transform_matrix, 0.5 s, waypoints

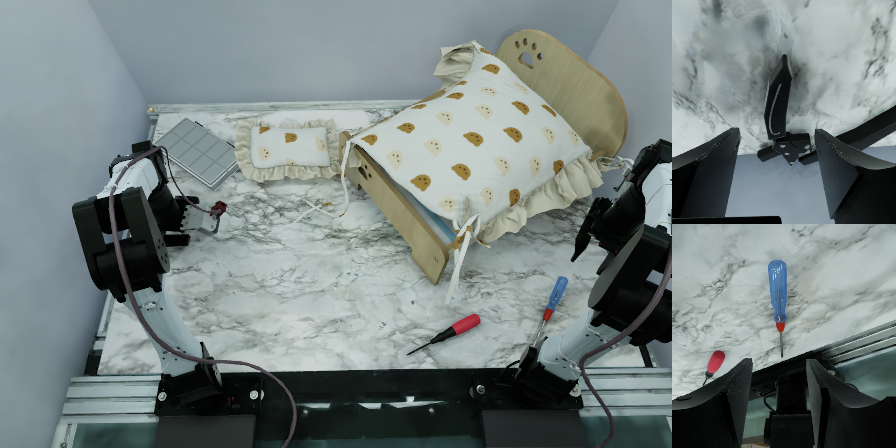R 218 -436 140, -2 1 -100, -57 -82 0, 47. L 352 448 40, 0 2 -100, -100 8 1, 64. Camera -164 46 957, 50 1 -87, -1 -100 -2
right matrix: 0.822 -0.570 -0.016 0.218 -0.570 -0.822 0.013 -0.436 -0.021 -0.001 -1.000 0.140; gripper: 0.047
left matrix: -0.076 -0.997 -0.004 0.352 -0.997 0.076 0.019 0.448 -0.019 0.005 -1.000 0.040; gripper: 0.064

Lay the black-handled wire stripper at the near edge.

left matrix: -0.083 -0.996 -0.012 0.358 -0.996 0.083 0.019 0.447 -0.018 0.014 -1.000 0.000
